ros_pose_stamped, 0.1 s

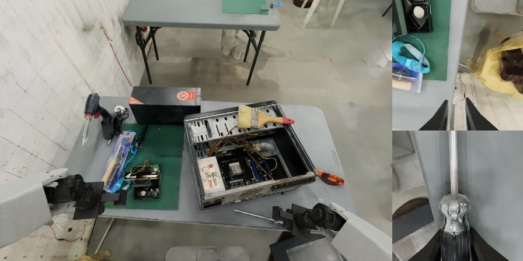R 252 -285 13, 3 21 -98, 97 -26 -2, 28. L 286 369 177, 0 1 -100, -100 -7 0, 19. Base. Head 0 58. Camera 160 59 840, 53 0 -85, 0 -100 -1
right_pose: {position: {x: 0.2524, y: -0.2847, z: 0.0130}, orientation: {x: -0.789, y: -0.605, z: -0.076, w: 0.072}}
right_gripper: {position: 0.0284}
left_pose: {position: {x: 0.2864, y: 0.3690, z: 0.1766}, orientation: {x: -0.730, y: 0.683, z: 0.002, w: 0.002}}
left_gripper: {position: 0.0186}
base: {forward: 0.0000, left: 0.0000, turn_left: 0.000}
head: {pan: 0.000, tilt: 1.013}

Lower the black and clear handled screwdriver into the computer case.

right_pose: {position: {x: 0.2559, y: -0.2826, z: 0.0256}, orientation: {x: -0.789, y: -0.605, z: -0.082, w: 0.066}}
right_gripper: {position: 0.0112}
left_pose: {position: {x: 0.2862, y: 0.3692, z: 0.1764}, orientation: {x: -0.730, y: 0.683, z: 0.002, w: 0.002}}
left_gripper: {position: 0.0197}
